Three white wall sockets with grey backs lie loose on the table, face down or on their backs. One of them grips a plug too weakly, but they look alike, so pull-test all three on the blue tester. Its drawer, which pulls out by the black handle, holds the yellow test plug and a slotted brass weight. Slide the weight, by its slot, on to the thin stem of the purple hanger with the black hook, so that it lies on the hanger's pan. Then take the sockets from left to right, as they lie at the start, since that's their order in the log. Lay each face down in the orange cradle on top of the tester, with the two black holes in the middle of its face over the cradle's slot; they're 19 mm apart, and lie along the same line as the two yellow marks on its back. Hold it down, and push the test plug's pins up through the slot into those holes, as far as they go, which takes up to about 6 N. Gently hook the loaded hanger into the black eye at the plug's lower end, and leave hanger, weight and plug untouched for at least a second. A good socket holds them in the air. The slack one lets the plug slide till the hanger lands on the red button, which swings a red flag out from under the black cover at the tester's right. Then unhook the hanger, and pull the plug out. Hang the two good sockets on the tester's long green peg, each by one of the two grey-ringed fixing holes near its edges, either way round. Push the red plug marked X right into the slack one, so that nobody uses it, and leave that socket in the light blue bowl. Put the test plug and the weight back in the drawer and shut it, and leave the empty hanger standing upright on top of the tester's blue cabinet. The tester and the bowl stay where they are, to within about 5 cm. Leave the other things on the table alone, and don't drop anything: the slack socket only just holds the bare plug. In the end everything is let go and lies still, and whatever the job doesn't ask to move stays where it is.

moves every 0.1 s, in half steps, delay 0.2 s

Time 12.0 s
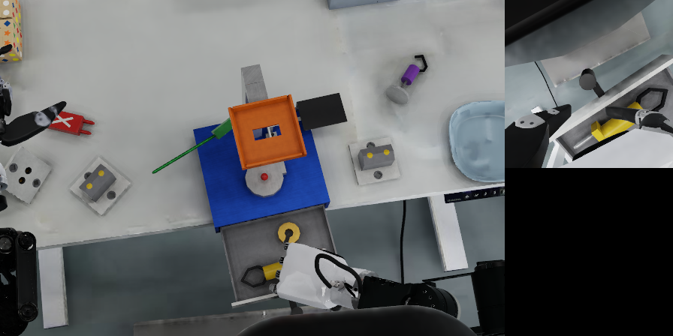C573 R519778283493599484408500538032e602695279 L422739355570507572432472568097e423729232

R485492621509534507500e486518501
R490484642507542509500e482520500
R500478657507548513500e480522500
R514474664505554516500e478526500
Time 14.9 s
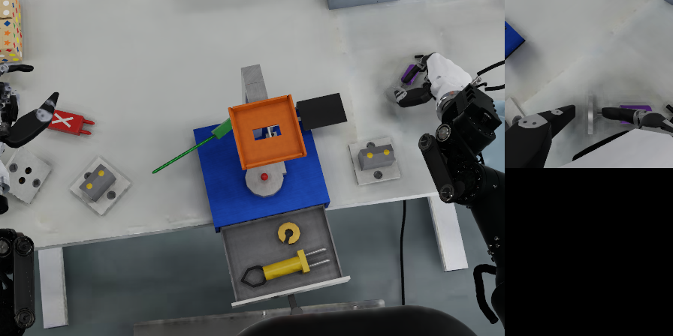C573 R562784370438575523552517584024e581713278 L425740352571509570431487571042e423729230

R498514500 L509504487489500491500
R496504502 L507504487491500493500
L514508481487500489500
L516508477485502487500
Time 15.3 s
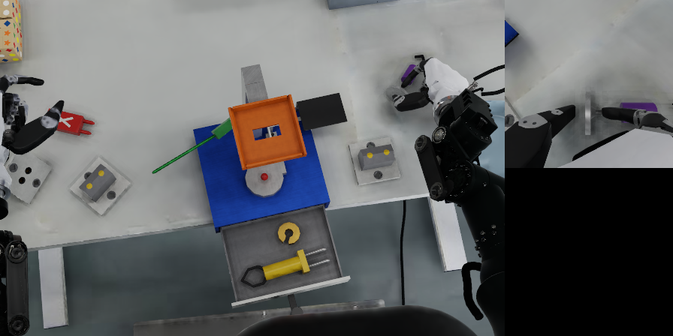C573 R561788370438575523552518584024e577712279 L427741348572511568431501573038e422729229

L514506479487502487500
R502500500500498498478 L512508479487500489500
R502500500500498500478 L514510477487500489500
L518508477487500489500
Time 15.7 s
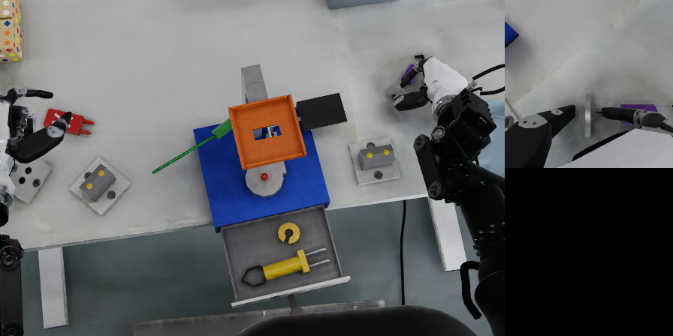C573 R561788370438575522552517584014e576712279 L430743344574511567432514572038e423729228

L516508477487500489500
L514506483491500491500
L512508483491500491500
L516508481489500489500e417452487
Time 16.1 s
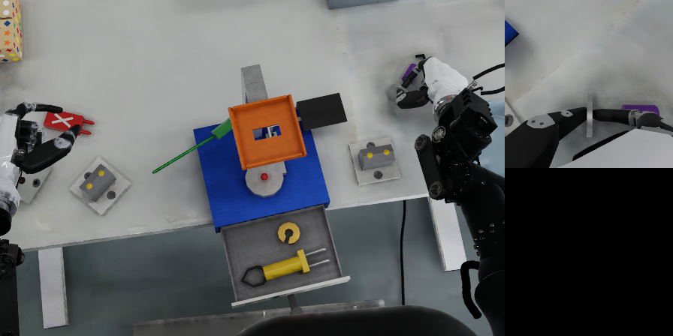C573 R561788370438576522551517584004e576712279 L433745340575512566434526570038e422729227

L512514477488502495500
L514514475488502495500
L516512477489500491500e450458498
L514512479489502491500
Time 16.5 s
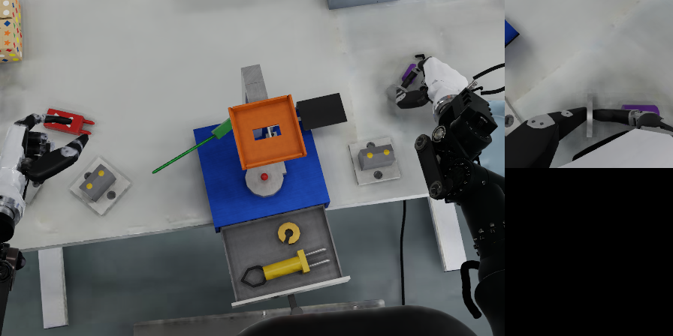C573 R561788370438575522551517584004e576712279 L437746335576510565437538568038e410721225

L518510481491502491500
L520510480489500491500e472468504
L520510480489500491500e469466505
L518508481491502493500
